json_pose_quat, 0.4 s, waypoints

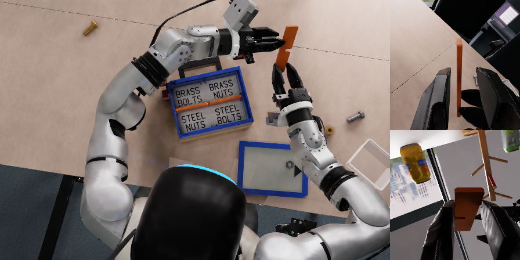R 376 -80 110, 85 50 -18, -45 85 27, 25. L 409 -47 169, 45 -86 -26, -66 -51 55, 25. Camera 56 7 920, 17 6 -98, 30 -95 0
{"right": {"position": [0.376, -0.080, 0.110], "rotation": [0.590, -0.096, 0.761, 0.253], "gripper": 0.025}, "left": {"position": [0.409, -0.047, 0.169], "rotation": [0.456, 0.770, -0.190, 0.405], "gripper": 0.025}}

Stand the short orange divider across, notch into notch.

{"right": {"rotation": [0.591, -0.096, 0.760, 0.253], "gripper": 0.000}, "left": {"position": [0.418, -0.063, 0.160], "rotation": [0.451, 0.773, -0.189, 0.404], "gripper": 0.026}}
